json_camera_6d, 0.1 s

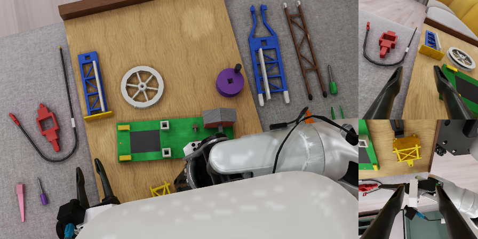R 3 124 610, -41 45 79, 29 89 -36, 38. L -171 93 723, -28 -87 40, 86 -41 -29, 38. Camera 781, 0 -20 -98
{"right": {"position": [0.003, 0.124, 0.610], "rotation": [0.868, -0.083, 0.490, 0.287, 0.888, -0.359], "gripper": 0.038}, "left": {"position": [-0.171, 0.093, 0.723], "rotation": [-0.420, -0.265, -0.868, 0.863, -0.413, -0.291], "gripper": 0.038}}

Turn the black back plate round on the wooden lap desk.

{"right": {"position": [0.013, 0.109, 0.618], "rotation": [0.885, -0.189, 0.427, 0.314, 0.917, -0.246], "gripper": 0.038}, "left": {"position": [-0.171, 0.093, 0.723], "rotation": [-0.420, -0.265, -0.868, 0.863, -0.413, -0.291], "gripper": 0.038}}
